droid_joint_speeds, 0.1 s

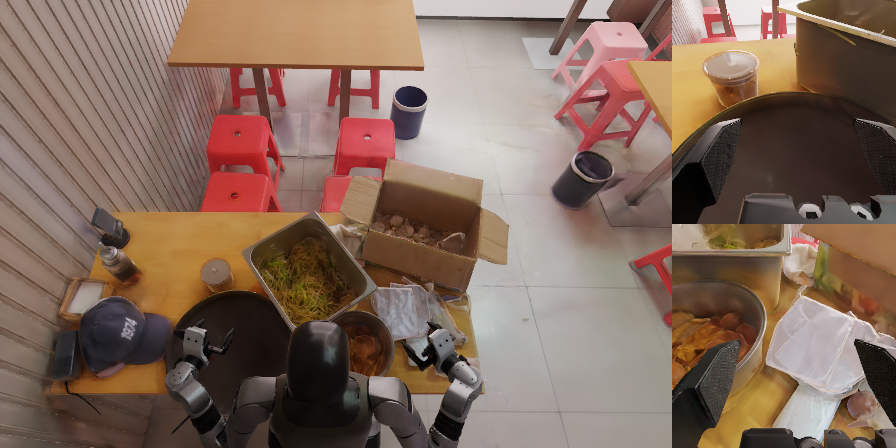R joints 25 -28 -59 -39 31 40 74, 173 -241 156, 76 53 -37, 58 -82 1, 82. L joints 15 22 62 -37 -19 49 -69, 199 285 133, 89 -29 -34, -28 -96 5, 82. Camera -151 -12 1193, 54 -1 -84, 0 -100 2

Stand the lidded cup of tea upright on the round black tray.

[0.04, -0.28, 0.20, -0.12, 0.02, -0.03, -0.07, 0.00, -0.14, 0.07, -0.19, 0.03, 0.13, 0.17, 0.23, 0.00]
